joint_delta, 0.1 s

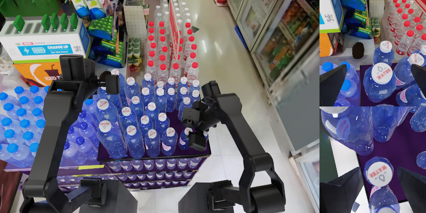R joints 10 78 66 -70 -23 -68, 231 -119 152, 4 41 -91, 98 -17 -3, 50. L joints -1 68 76 -44 0 -1, 352 223 311, 81 -1 -58, -1 -100 1, 86. Camera -85 -7 830, 53 1 -85, 3 -100 1

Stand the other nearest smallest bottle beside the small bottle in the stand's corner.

R476500550439500474499
